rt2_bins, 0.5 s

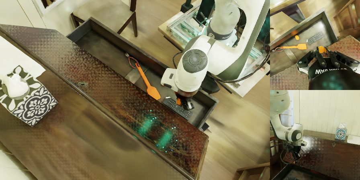R 392 130 72, -12 1 -99, 33 94 -3, 30. Camera 767 258 885, -29 -33 -90, -76 65 0

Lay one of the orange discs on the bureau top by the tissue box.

0 211 114 203 132 129 128 255
